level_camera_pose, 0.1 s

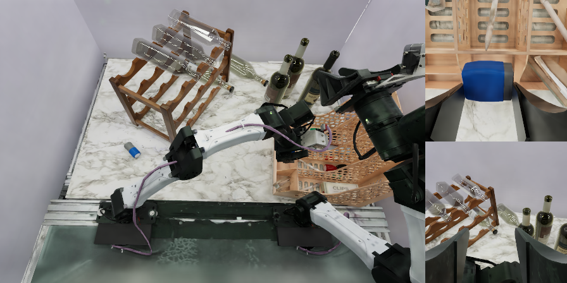R 255 344 343, -28 -13 95, 95 12 30, 55. L 282 735 342, 61 79 -8, -12 0 -99, 52. Camera 843, 2 88 47, 100 -2 0
R564586336472487595595512530055 L571684335561579492488500401052

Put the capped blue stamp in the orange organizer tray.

L571690334561579491487499401041
